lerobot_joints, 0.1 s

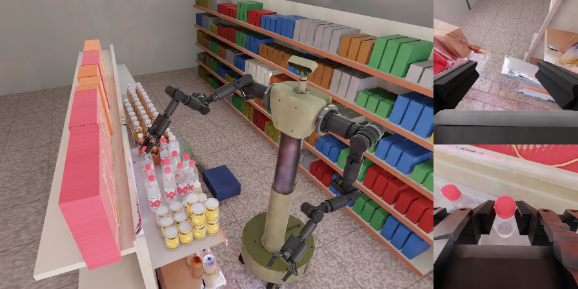R joints -26 69 77 -69 26 85 2, 813 -393 243, 70 3 -71, 4 -100 0, 29. L joints -79 -91 105 -100 18 44 -22, 591 398 -146, 74 -2 -68, 1 -100 4, 78. Torso joints 433. Base. Camera 1263 792 1096, -51 -65 -56, -78 62 0
{"right_j1.pos": -26.0, "right_j2.pos": 68.8, "right_j3.pos": 77.1, "right_j4.pos": -69.4, "right_j5.pos": 25.5, "right_j6.pos": 85.3, "right_j7.pos": 2.1, "right_grip.pos": 37, "left_j1.pos": -79.0, "left_j2.pos": -90.7, "left_j3.pos": 105.1, "left_j4.pos": -100.2, "left_j5.pos": 17.8, "left_j6.pos": 44.1, "left_j7.pos": -22.3, "left_grip.pos": 100, "t1.pos": 433.0, "forward.pos": 0.0, "left.pos": 0.0, "turn_left.pos": 0.0}

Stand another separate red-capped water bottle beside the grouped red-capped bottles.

{"right_j1.pos": -24.9, "right_j2.pos": 70.2, "right_j3.pos": 76.8, "right_j4.pos": -66.4, "right_j5.pos": 24.2, "right_j6.pos": 83.6, "right_j7.pos": 1.8, "right_grip.pos": 15, "left_j1.pos": -79.0, "left_j2.pos": -90.7, "left_j3.pos": 105.1, "left_j4.pos": -100.2, "left_j5.pos": 17.8, "left_j6.pos": 44.1, "left_j7.pos": -22.3, "left_grip.pos": 100, "t1.pos": 433.0, "forward.pos": 0.0, "left.pos": 0.0, "turn_left.pos": 0.0}
